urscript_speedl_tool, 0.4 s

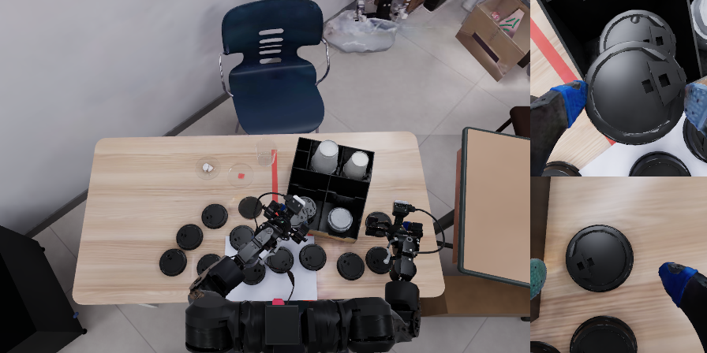R 398 1211 344, 8 81 58, 99 0 -14, 94. L 92 1183 355, 42 74 52, 77 1 -64, 75. Camera 1293, 0 92 38, 100 0 0

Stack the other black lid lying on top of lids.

speedl(in_tool([-0.023, -0.018, 0.061, 0.18, 0.33, -0.18]), a=5) # right
rq_move(0) # right
speedl(in_tool([0.060, 0.007, 0.051, -0.01, 0.01, 0.01]), a=5) # left
rq_move(86) # left
